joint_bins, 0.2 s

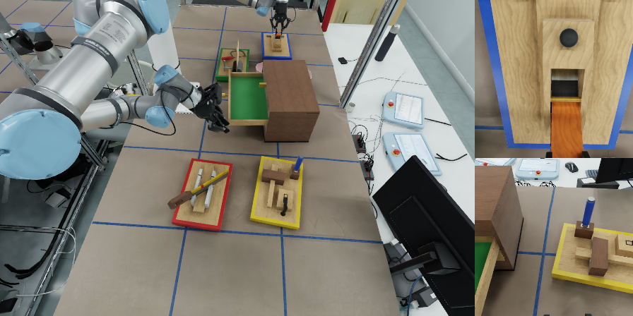R joints 20 -132 143 -45 67 71, 344 -472 276, 62 4 -79, 7 -100 0, 37. L joints -71 -111 -69 -139 -153 -142, 616 499 152, 0 -44 -90, 100 2 -1, 32. Camera 415 -1131 1006, -2 57 -82, 100 5 1

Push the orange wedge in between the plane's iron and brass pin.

128 128 128 128 128 128 106 128 128 130 126 128 128 0
